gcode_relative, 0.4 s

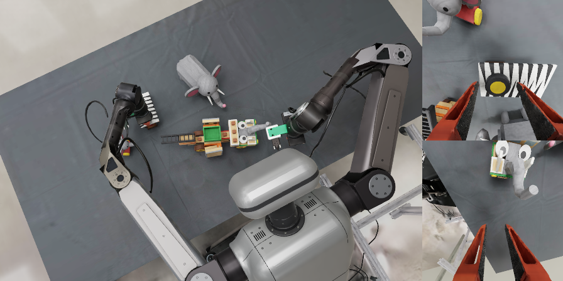R 243 -209 230, 9 0 -100, 95 -30 8, 31. L 580 188 97, 0 0 -100, 99 -12 0, 63. Camera 151 139 1281, 18 -10 -98, -49 -87 0

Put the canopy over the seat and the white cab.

T1 G91 G1 X0.0 Y0.0 Z0.0 A0.0 B0.0 C0.0 S29.8
T2 G91 G1 X0.5 Y1.4 Z-5.4 A0.4 B-0.2 C-0.3 S31.0
